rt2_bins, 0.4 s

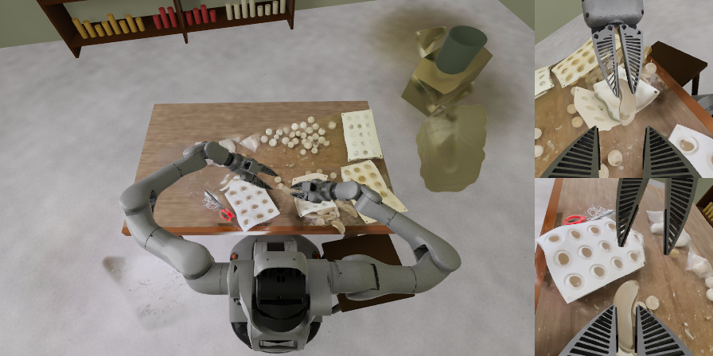R 448 -86 152, 39 61 -69, 91 -17 37, 22. L 480 10 185, -3 -72 -69, -86 37 -35, 56. Camera -158 20 1288, 51 1 -86, -1 -100 -2

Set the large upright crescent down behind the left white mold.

0 128 128 128 128 128 128 231 119 87 96 128 124 117 131
